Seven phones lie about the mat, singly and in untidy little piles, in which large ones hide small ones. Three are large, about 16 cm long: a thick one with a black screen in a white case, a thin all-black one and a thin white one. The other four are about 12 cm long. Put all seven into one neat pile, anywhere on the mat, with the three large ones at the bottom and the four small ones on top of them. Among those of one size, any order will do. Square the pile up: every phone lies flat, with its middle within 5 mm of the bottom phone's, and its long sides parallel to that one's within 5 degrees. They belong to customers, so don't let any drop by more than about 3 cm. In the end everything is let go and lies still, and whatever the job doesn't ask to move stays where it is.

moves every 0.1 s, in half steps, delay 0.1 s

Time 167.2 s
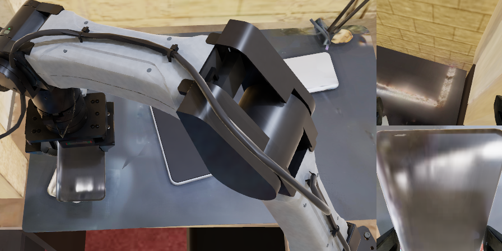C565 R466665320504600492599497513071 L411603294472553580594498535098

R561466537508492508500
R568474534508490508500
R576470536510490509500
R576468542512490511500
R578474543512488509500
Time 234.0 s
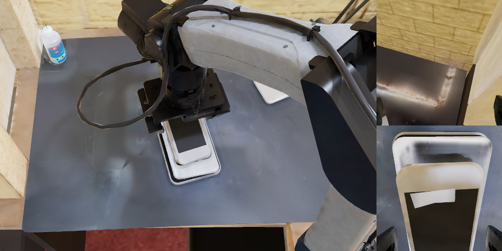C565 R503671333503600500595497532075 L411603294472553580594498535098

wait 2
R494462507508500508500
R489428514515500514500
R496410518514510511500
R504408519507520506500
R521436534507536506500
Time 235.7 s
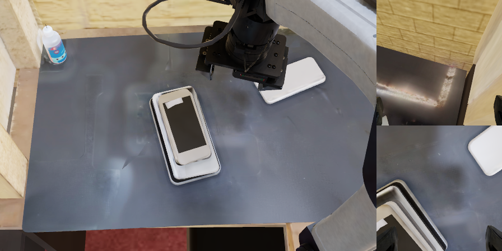C565 R526658346499600506598502479075 L411603294472553580594498535098

R558494532506536501500
R564494533506540501500
R554494531506534501500
R556494534506538501500
R562494541506542501500
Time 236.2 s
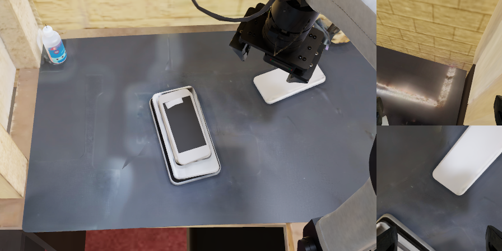C565 R539658352500600509590504456075 L411603294472553580594498535098

R555494537506536499500
R555494546506538499500
R560490551508542500500
R551490547508536500500
R538490538508540500500
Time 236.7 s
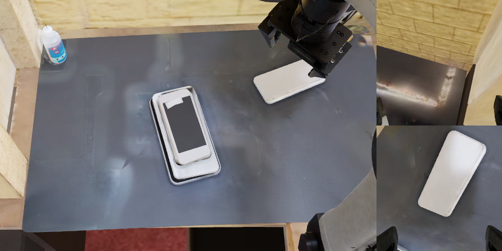C565 R551659356501600510577505436075 L411603294472553580594498535098

R531490534508544500500
R522506528507546497500
R512518521501542496500
R504528511497536495500
R505526505495528495500
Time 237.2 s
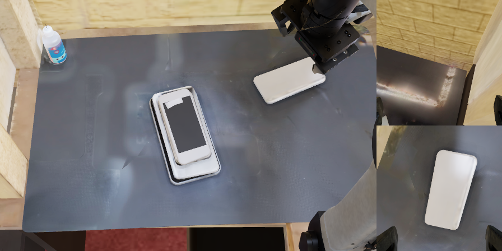C565 R555660359502599511560508420075 L411603294472553580594498535098

R504524501497522495500
R500524498495518495500
R499528496493516494500
R499528496493514494500
R501528494495512495500
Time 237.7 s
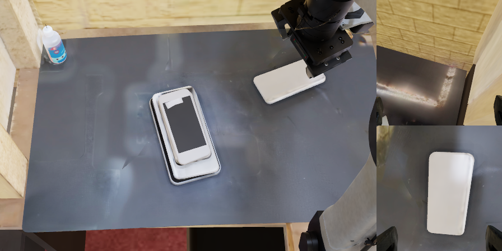C565 R555664359504600509549506413075 L411603294472553580594498535098

R501526494495512495500
R501522496495510495500
R500518498496508493500
R502514499497506493500
R502512499497504493500
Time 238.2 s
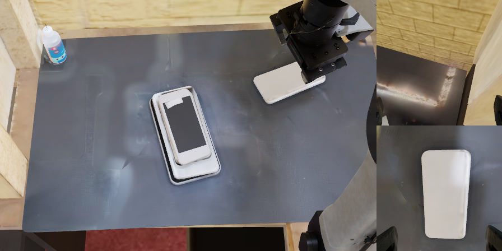C565 R555666358504600507544505411075 L411603294472553580594498535098

R504510499497502495500
R504508501497502495500
R504508501497502495500
R504508501497502495500
R504508501497502495500
R502508500497502495500
R502504500
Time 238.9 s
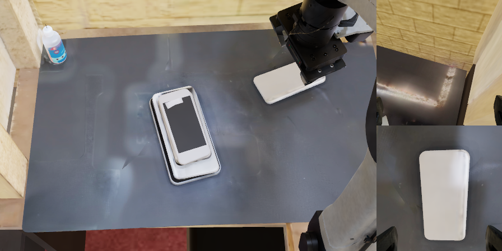C565 R555667358505600506544503410075 L411603294472553580594498535098

hold
hold
hold
R505518503499498494500
R509534504497498493500
R512546503496498491500
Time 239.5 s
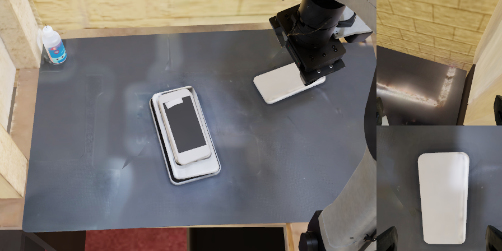C565 R556669359507600506543503410075 L411603294472553580594498535098

R510536494494498492500
R508530494495498495500
R505526497
R503528495497498495500
R504526493495498495500
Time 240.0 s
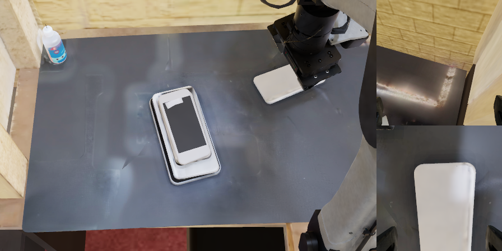C565 R557675359510599505543500410075 L411603294472553580594498535098

R503520495497498495500
R503520497
R503522495497498495500
R501524494
R501518494
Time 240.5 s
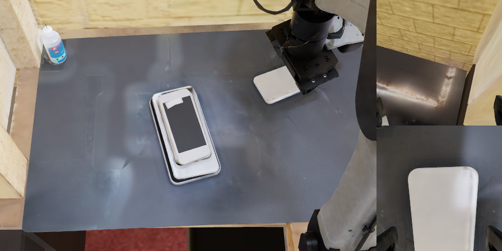C565 R557678359512599504544498410075 L411603294472553580594498535098

R501510494
R501506496
R501506496
R501506496
R501506496
R501506496
R501506496
R501506496
R501504496
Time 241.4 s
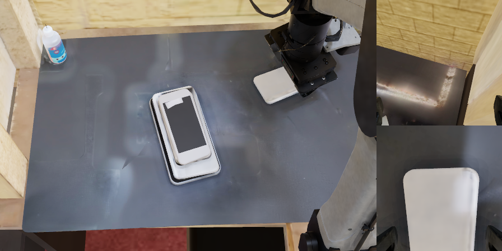C565 R558680359513599503544497410075 L411603294472553580594498535098

hold
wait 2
R500500500500500500495
R500500500500500500495
R500500500500500500490
R500500500500498500490
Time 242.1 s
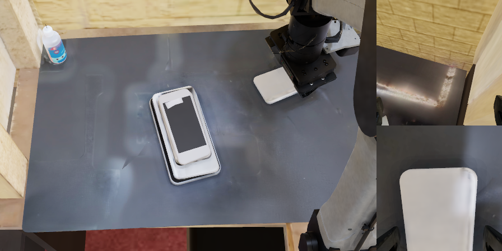C565 R558680358513599502544496410069 L411603294472553580594498535098

R500500500500500500490
R500500500500500500490
R500500500500500500490
R498500500500500500490
R498500500500500500495
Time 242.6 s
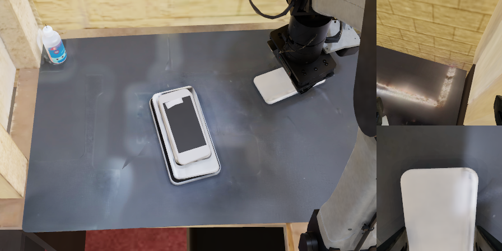C565 R558680358513599503544496410056 L411603294472553580594498535098

R500500500500500500495
R495462513510500500495
R492426525520500501505
R487404522516490502500
R485388519512480501500
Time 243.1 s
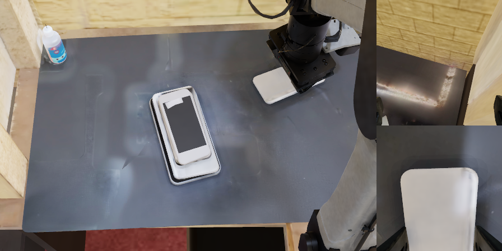C565 R557678358513599503545496411056 L411603294472553580594498535098

R467400517514466501500
R449416509518454502500
R433426495516448502500
R428432483514448501500
R445448481510460502500
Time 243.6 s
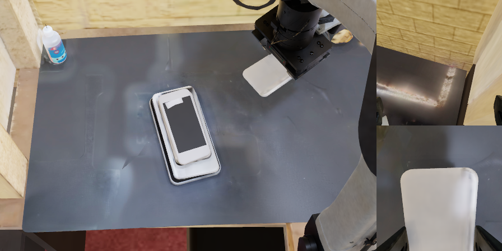C565 R548665357512599510565499424056 L411603294472553580594498535098

R444456475508462502500
R442458468506460501500
R447460473505466503500
R445456473505464503500
R439454469505462503500
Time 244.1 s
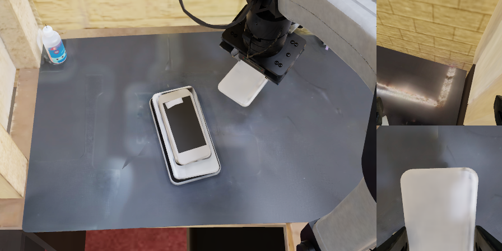C565 R535660352510599514582500443056 L411603294472553580594498535098

R444454477507466504500
R441458478509464504500
R434464476509460506500
R445468481509466506500
R444472477509464506500
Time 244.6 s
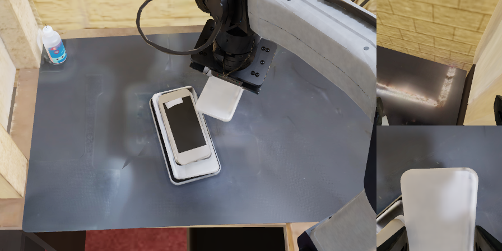C565 R521657346507599516594499465056 L411603294472553580594498535098

R437474471507462506500
R446478475507468506500
R444480477507464506500
R436480473507458506500
R438488473507450506500
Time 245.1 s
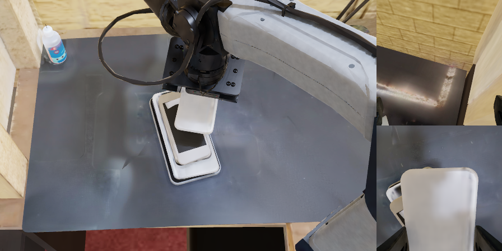C565 R509656340503598518599499488056 L411603294472553580594498535098

R453496481507448506500
R481516485500450502500
R495526485494454499500
R499524487492460498500
R498524489492470500500
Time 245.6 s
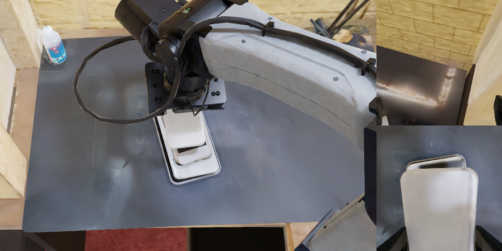C565 R502660336499598519598498518056 L411603294472553580594498535098

R500524492494476501500
R500520492494482501500
R499514494494490501500
R499512498495494503500
R499510498495498503500
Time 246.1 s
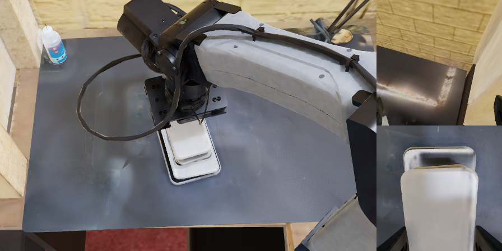C565 R502666334500599515595495530056 L411603294472553580594498535098

R499508498
R499508498
R499506498
R499504498
hold
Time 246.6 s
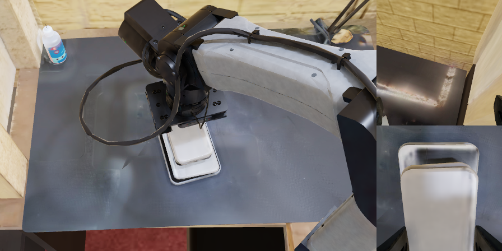C565 R503668333501599514595495531056 L411603294472553580594498535098

hold
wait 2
R498498500497500503524
R500498500497500503524
R500498502498500501513
hold
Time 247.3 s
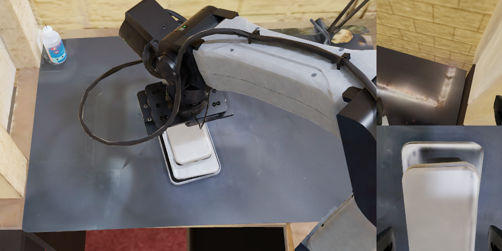C565 R502669333499599514595496532079 L411603294472553580594498535098

R501498502
R501498502
R498468510507500506520
R492436515512500511520
R490408518512500511509
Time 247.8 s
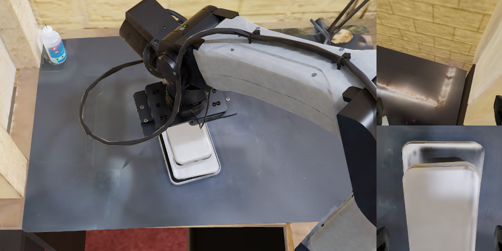C565 R502668333499599514595497532094 L411603294472553580594498535098

R486384525512502511500
R482374533513502513500
R484376531512502511500
R488408524510500511500
R489440520510500509500
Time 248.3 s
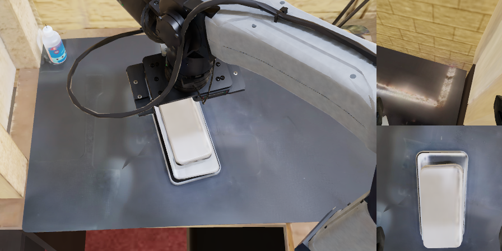C565 R501651335497599515595498531098 L411603294472553580594498535098

R495466511507500506500
R498468510505500505500
R496468509505500505500
R496468509507500506500
R495470511507500506500
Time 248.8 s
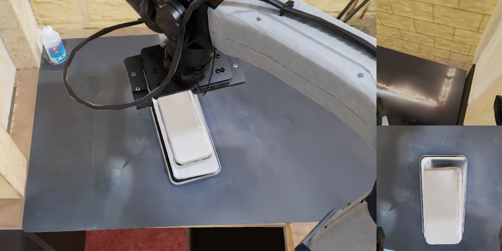C565 R501649336496599516595498532098 L411603294472553580594498535098

R496470509507500506500
R496470509507500506500
R496470509507500506500
R496470509507500506500
R496470509507500506500
R498472510505500505500
R499480506
R499490504
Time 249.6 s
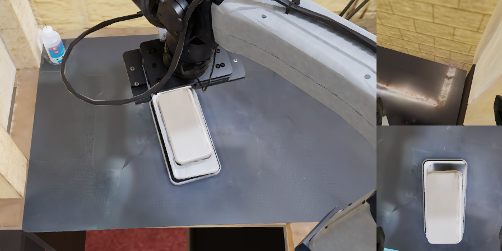C565 R501646337495598518595499532098 L411603294472553580594498535098

R500496500
R500496500
R500496500
R500496500
R500496500
R500496500
R500496502
R500496502
hold
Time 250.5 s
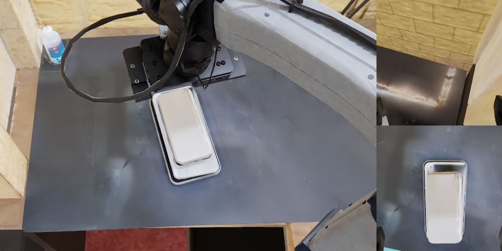C565 R501645337494598518595500532098 L411603294472553580594498535098

hold
hold
hold
hold
hold
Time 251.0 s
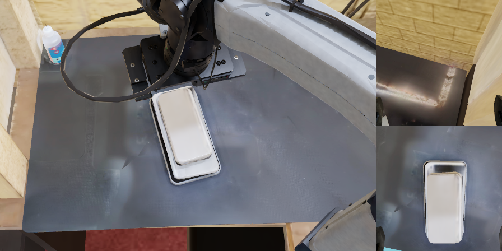C565 R500645337494598518595500532098 L411603294472553580594498535098

hold
hold
hold
hold
hold
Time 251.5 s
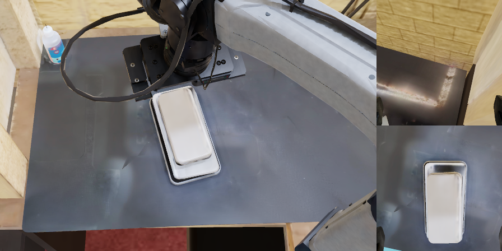C565 R500645337494598518595500532098 L411603294472553580594498535098

hold
hold
hold
hold
hold
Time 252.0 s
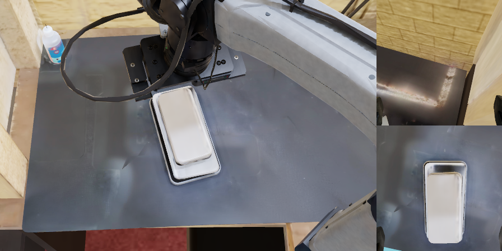C565 R501645337494598518595500532098 L411603294472553580594498535098

done
